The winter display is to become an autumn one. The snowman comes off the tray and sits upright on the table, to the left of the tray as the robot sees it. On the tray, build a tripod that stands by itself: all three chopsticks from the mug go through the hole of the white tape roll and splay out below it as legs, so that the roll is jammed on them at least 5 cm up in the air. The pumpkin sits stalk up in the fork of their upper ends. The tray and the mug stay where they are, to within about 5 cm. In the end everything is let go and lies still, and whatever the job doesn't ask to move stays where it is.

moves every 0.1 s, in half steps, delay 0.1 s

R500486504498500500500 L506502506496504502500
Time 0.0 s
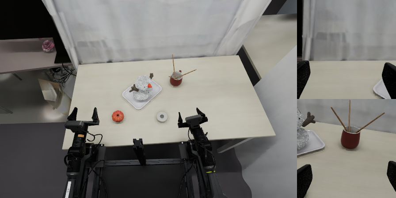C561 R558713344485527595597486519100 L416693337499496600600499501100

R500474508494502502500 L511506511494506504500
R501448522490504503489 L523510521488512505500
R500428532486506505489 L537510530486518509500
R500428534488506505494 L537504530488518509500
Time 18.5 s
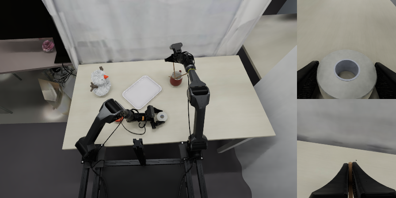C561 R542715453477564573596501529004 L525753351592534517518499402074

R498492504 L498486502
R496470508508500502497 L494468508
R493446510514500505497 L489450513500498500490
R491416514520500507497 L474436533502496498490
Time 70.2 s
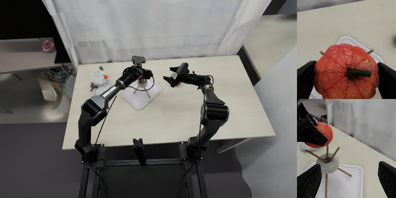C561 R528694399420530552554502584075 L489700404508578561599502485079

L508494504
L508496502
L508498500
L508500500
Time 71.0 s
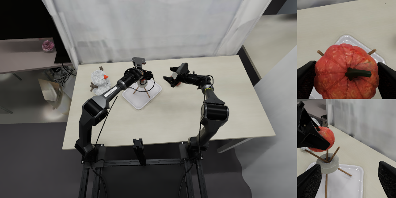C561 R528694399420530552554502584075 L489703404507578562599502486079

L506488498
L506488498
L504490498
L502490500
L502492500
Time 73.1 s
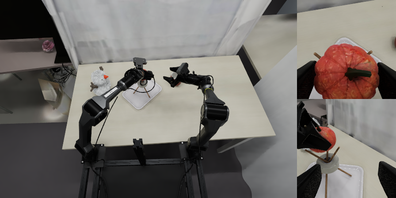C561 R528694399420530552554502584075 L490703405509577564599501485079

L494534506
L494532504
L494530504
L494526504
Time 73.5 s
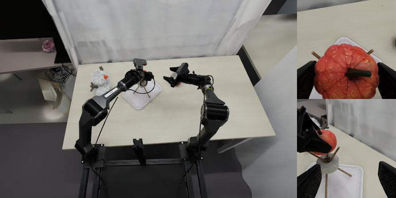C561 R528694399420530552554502584075 L490705405509576564599501485079

L494524504
L494522504496498502515
L494522504496498504515
L494522504496498504511
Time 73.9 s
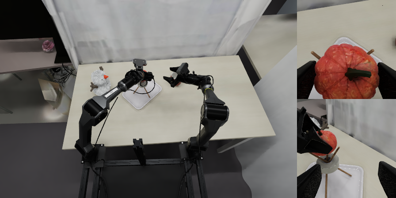C561 R528694399420530552554502584075 L490706405509576564599501485086

L494518502
L494510502
L494506502
L494498498
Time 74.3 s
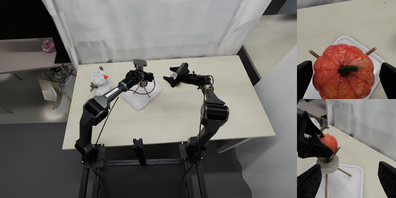C561 R528694399420530552554502584075 L490708405508577563599502485092

L496490494
L495474484
L495456476
L494432468
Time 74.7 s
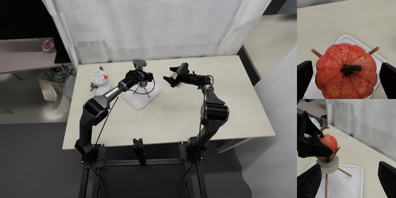C561 R528694399420530552554502584075 L489707405507578563599502486092

L496414462
L504416460502502496507
L508426462502502496507
L509450472
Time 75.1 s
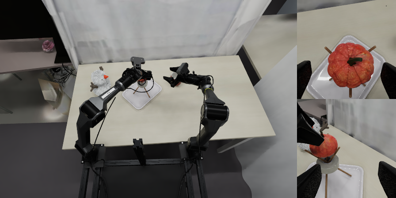C561 R528694399420530552554502584075 L487696400506577563599503488099

L507470480
L509480486
L509484488
L509484488
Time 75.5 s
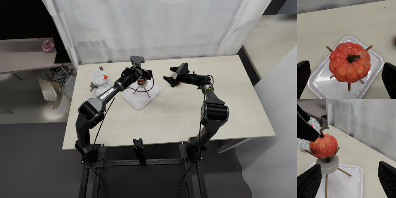C561 R528694399420530552554502584075 L487694399505577563599503488099

L509482488
L509484490
L506488494
L502494498
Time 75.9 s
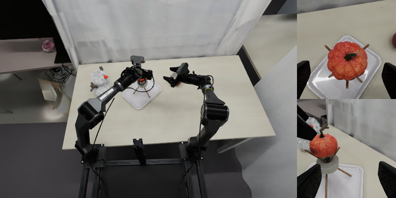C561 R528694399420530552554502584075 L488693398507577563599502487099

hold
hold
hold
hold
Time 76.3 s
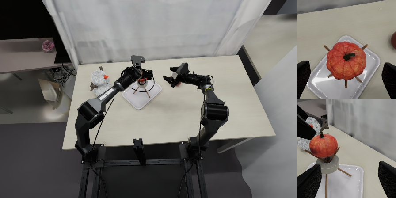C561 R528694399420530552554502584075 L488692398507577563599502487099

hold
hold
hold
hold
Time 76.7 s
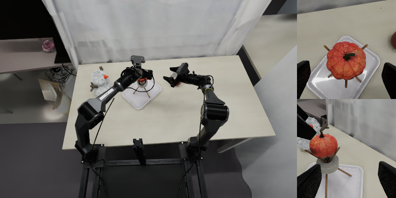C561 R528694399420530552554502584075 L488692398507577563599502487099

hold
hold
hold
hold
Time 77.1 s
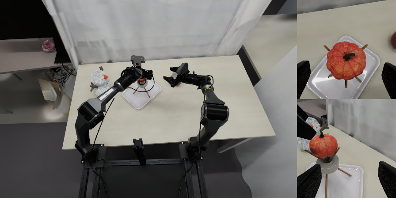C561 R528694399420530552554502584075 L488692398507577563599502487099

done
